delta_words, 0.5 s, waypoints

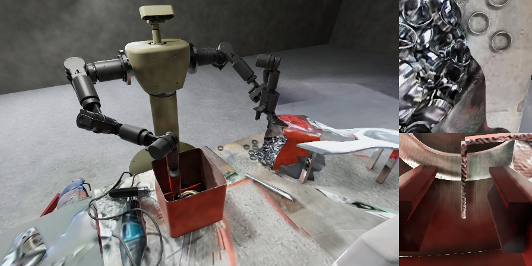R -104 790 610, 0 100 -2, 28 -2 -96, 32. L 353 618 992, 0 100 7, -50 -6 86, 78. Camera 821, 0 56 83, 100 0 0

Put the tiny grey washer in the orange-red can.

R right 51 up 218 away 27 tipnear 3 ccw 28 tipright 6 open 1 L right 0
